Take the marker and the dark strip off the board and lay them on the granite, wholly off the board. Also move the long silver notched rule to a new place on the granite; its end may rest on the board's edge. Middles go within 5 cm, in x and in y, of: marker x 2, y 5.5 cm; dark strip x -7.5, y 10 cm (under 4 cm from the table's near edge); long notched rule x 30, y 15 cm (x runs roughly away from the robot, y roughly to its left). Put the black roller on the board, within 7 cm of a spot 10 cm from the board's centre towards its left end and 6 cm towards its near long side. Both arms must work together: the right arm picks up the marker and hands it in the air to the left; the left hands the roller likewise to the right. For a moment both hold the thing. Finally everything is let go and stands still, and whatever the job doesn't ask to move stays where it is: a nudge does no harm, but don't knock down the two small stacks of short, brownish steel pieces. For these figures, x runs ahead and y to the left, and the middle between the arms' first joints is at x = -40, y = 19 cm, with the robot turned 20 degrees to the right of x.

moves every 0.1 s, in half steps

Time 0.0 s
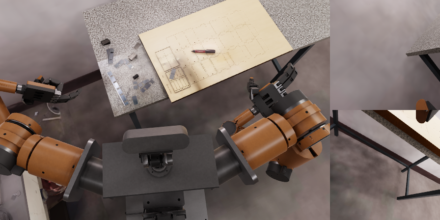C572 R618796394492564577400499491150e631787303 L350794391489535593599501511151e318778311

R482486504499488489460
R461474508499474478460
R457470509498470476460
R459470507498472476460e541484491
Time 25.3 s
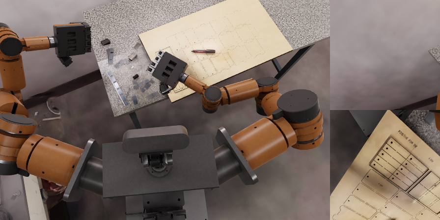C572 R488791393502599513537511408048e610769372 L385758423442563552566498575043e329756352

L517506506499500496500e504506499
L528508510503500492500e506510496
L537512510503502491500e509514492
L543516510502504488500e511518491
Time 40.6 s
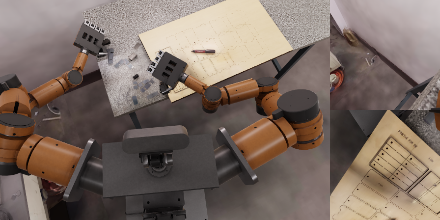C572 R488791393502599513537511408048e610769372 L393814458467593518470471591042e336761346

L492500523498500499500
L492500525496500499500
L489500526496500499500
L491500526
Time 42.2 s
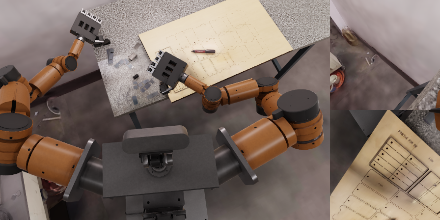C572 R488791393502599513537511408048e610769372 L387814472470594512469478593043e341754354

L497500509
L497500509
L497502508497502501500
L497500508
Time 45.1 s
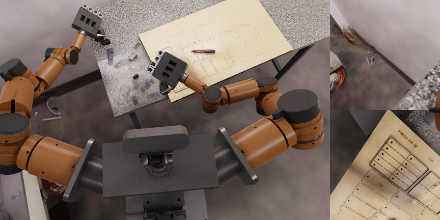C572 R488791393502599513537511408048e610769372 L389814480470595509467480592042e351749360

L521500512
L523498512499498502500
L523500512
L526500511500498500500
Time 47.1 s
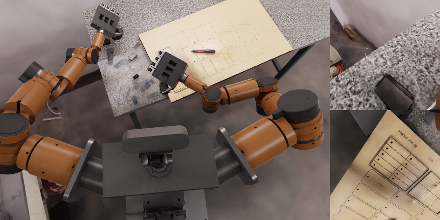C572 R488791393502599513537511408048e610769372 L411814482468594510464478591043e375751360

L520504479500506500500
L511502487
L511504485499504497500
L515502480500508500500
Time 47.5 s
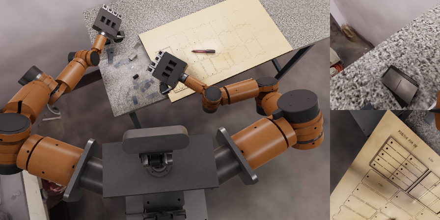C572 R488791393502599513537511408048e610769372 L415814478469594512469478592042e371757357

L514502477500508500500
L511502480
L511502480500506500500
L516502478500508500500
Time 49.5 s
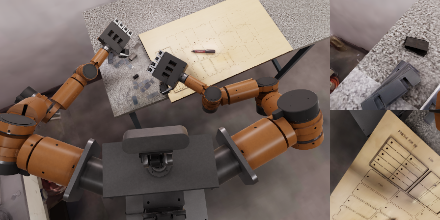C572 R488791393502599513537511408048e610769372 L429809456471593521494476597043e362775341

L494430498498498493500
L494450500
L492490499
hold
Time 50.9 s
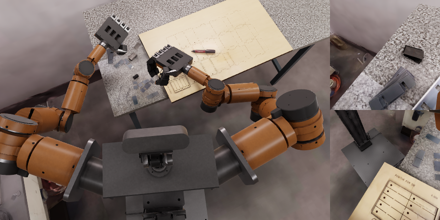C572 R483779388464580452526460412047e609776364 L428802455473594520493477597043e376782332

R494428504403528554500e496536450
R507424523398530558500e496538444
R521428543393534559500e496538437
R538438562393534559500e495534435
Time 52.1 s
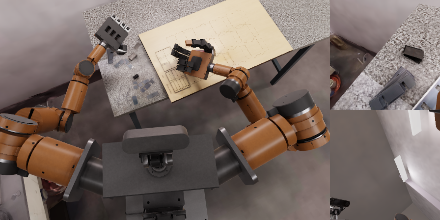C572 R513764423445417512583447516047e607791330 L428802455473594520493477597043e376782332

R513508506492504504500e501502492
hold
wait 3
L502498501e502500501
L511494499501498496500e504500499
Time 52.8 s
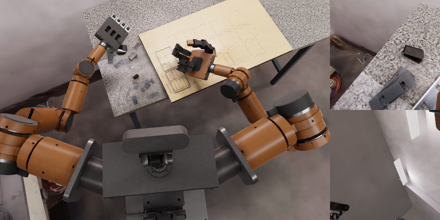C572 R514765423446417514584448516047e607791329 L429802455473594520493477597043e377782332

L524488498504498493500e508500496
L536484493507496492500e511500493
L544480490506494489500e515500493
L549478487506494487500e518500491
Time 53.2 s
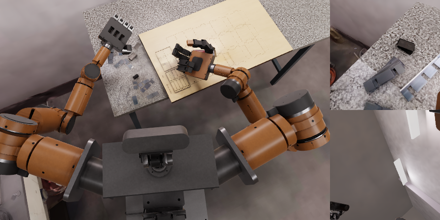C572 R514765423446417514584448516047e607791329 L435798454478595523488474596043e379782331

L550478483508492488500e519500487
L555482474505490485500e522500486
L550482471505486485500e524498485
L548488464501486484500e524498485
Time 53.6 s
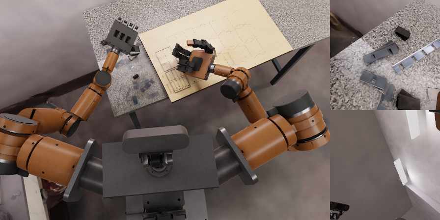C572 R514765423446417514584448516047e607791329 L447793449487596526475471592043e384782328

L545496456498486487500e524498485
L538502450496484488500e524496485
L533510446493482489500e523496487
L528516442491482490500e522496486
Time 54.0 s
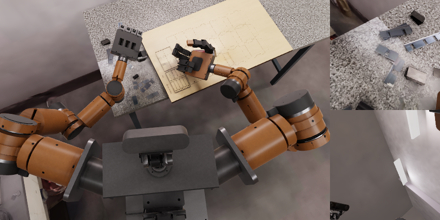C572 R514765423446417514584448516047e607791329 L453794440492597522462476589043e388781325

L524520436489484494500e520496486
L517524432489484496500e518496485
L511528432488484498500e517496487
L506528432487486500500e517496489
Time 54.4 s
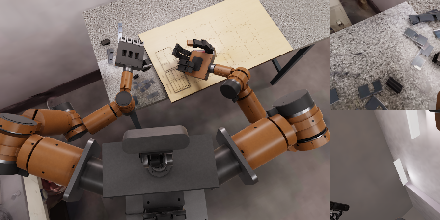C572 R514765423446417514584448516047e607791329 L456800424492599512448486584042e392780322

L503526436489488502500e514496490
L499524441488488504500e513496492
L498522449490490505500e513496494
L500516458492492504500e508498494
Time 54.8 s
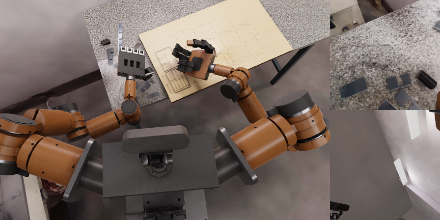C572 R514765423446417514584448516047e607791329 L455805412488599503441491580042e395779320

L498512468495494502500e506498496
L498506480e501500496
L498502493e498502499
hold
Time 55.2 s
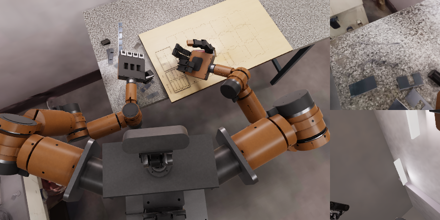C572 R514765423446417514584448516047e607791329 L455806408488599501440492579042e395779319

hold
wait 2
L497516497e494504500
L486542491e480510495
L482548490e477512494
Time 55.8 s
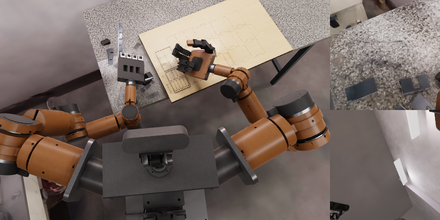C572 R514765423446417514584448516047e607791329 L453812407488599501440492579042e393780319

L489526494e488506498
L496504499
hold
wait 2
R500500500500500500510 L500506500498500499491
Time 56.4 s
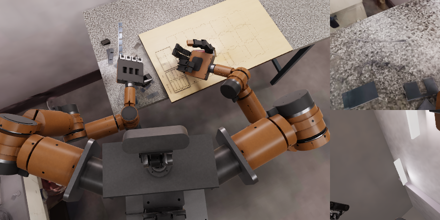C572 R514765423446417514584448516051e607791329 L452814407488599501440492579038e392781319

R500500500500500500510 L500512500498500499491
Re532498517 L500510500500500500491
Re543498523 L500506500499500502491
L500502500499500502490e494494519
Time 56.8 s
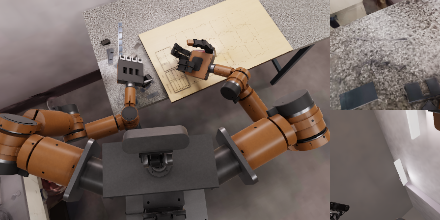C572 R514765423446417514584448516057e612791332 L452815407487599500440492579022e392781319

L500502500500500500491e492494523
Re530496519
Re537494523 L500498500
L500492500
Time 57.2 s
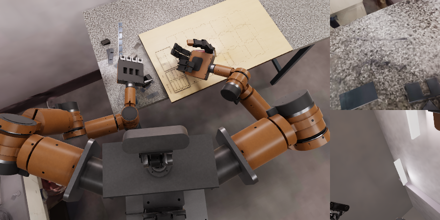C572 R514765423446417514584448516057e617790334 L452815407487599500440492580016e391780322

L500488500
L500486500e496494518
Re524494517 L500484500e495492520
Re530492519 L501482503
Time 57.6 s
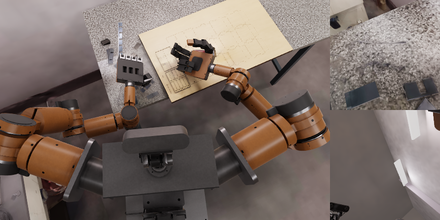C572 R514765423446417515584449516057e619790336 L452812407487599500440492580016e391779324

L502486501
L502488501
L500490500
L500490500e494494517
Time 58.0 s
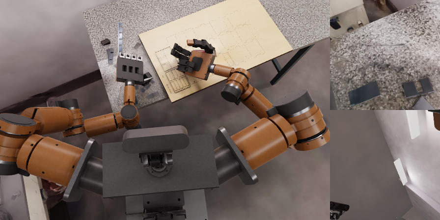C572 R514765423446417514584448516057e621789337 L452810407487599500440492579016e391779325

Re515494511 L500492500e495492520
Re517494512 L501490503
L500492500
L500494500
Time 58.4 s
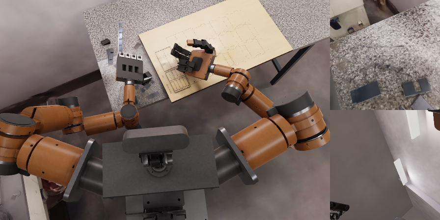C572 R514765423446417514584448516057e623789338 L452808407487599500440492580016e390778327

L500494500
L500494500
L500496500e497492516
L500496500e495490520
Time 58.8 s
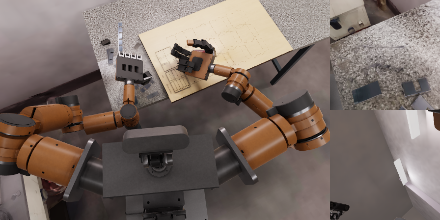C572 R514765423446417514584448516057e623789338 L452807406488599500440493579016e390777328

Re510496508 L501492503
Re511496510 L501494503
L500496500
L500496500
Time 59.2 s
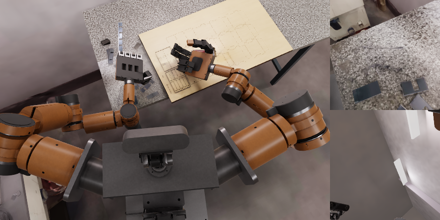C572 R514765423446417514584448516057e624788339 L452806407487599500440492580016e390776330

L500494500
L500494500
L500496500e497492516
Le496490518
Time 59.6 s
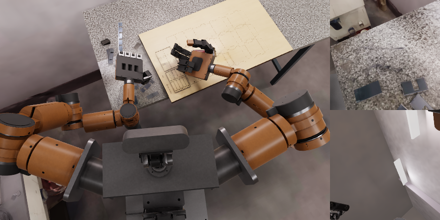C572 R514765423446417514584448516057e624788339 L452805407488599500440493579016e390775331

L501496503
hold
hold
hold
L507496504501502498500e499500502
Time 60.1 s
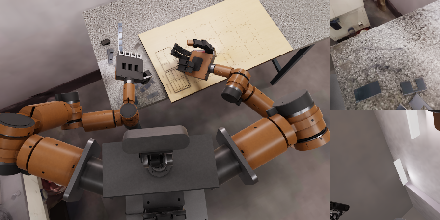C572 R514765423446417514584448516057e624788339 L452805407487599500440492580016e390775332

L525482519505506491500e500496506
L547464537508512484500e501494511
L565446550512518479500e504490514
L581430555513522475500e506486519
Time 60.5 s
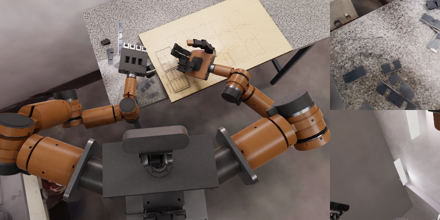C572 R514765423446417514584448516057e624788339 L465796415502600507449495586016e390773335

L590416558513524473500e509482522
L594402553515528469500e509480524
L590396546514530471500e506480525
L585396535513532475500e506478525
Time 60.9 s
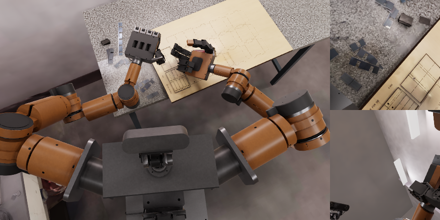C572 R514765423446417514584448516057e624788339 L486775425527595514468495595016e392769340

L578400525512532477500e507478523
L566406516511528480500e507478522
L552420507508526484500e506480519
L542434502505522487500e503484516
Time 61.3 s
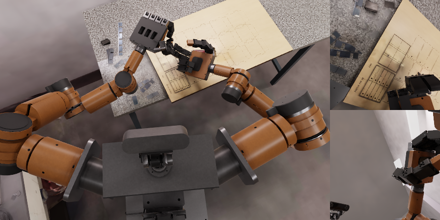C572 R514765423446417514584448516057e624788339 L500756428543589512488492599016e393765344

L527454501503516492500e504486512
L515472501501510496500e502492507
L504490501e501498503
hold
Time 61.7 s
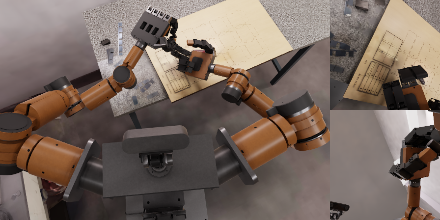C572 R514765423446417514584448516057e624788339 L503751428546588510494491599016e393763345

hold
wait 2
R474474502e476498519
R430422501e433488553
R424408499e425484559
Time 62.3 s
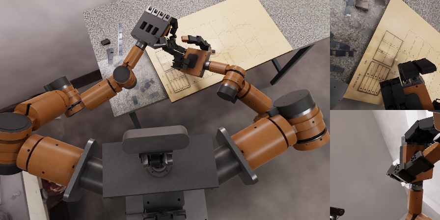C572 R505756424446417515584448516057e617787345 L502751428546588511494491599016e393763345

R463448498e462490529
R492486497
hold
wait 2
R498502499497502501500
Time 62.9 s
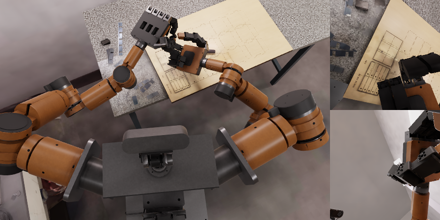C572 R503752423446417515584448516057e613786348 L502751428546588511494491599016e393763345

R496502501
R494502498
Re511496510
R498500499500500500490e516494514
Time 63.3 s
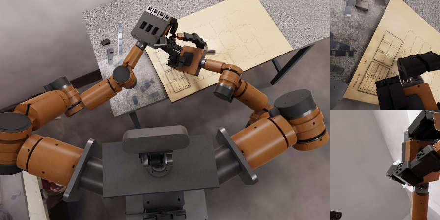C572 R502752423447417516585449516057e613786348 L502751428546588511494491599016e393763345

R500502500500500500490 Le491490514
R500500500500500500491 Le489488515
R498500499500500500491
R498500499500500500490
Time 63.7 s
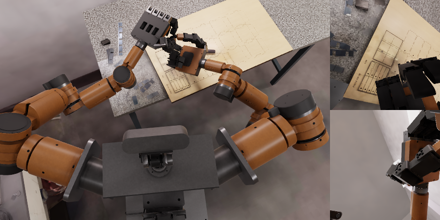C572 R502752423447417516584449516035e614785349 L503751428547588510494491599016e392762347

R500502500500500500492e509496510
Re509496510
hold
hold
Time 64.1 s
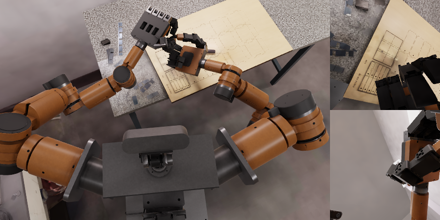C572 R502752423447417516585449516027e615785350 L503751428546588510494491599016e392762347

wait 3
L499498497500500500517
L499496497500500500517
L499498497500500500505e492492510
L499498497e490490511
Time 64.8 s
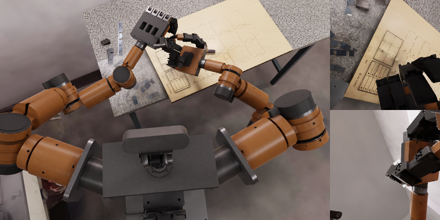C572 R502752423447417516585449516027e615785350 L502750427546588510494491599033e391761348

L499496497502500501509
L499496497500500500510
L499496497
hold
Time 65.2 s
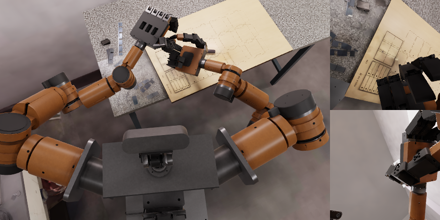C572 R502752423447417516585449516027e615785350 L502750427546588511494491599043e391760349

hold
Re506496508
Re506496508
hold
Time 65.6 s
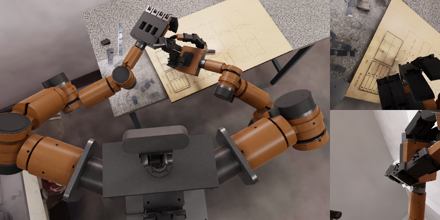C572 R502753423447417516584449516027e616785351 L502750427546588511494491599043e391760349

hold
hold
L496492501e497500501
L485470501501498498500e494498504
L475450500e491496508
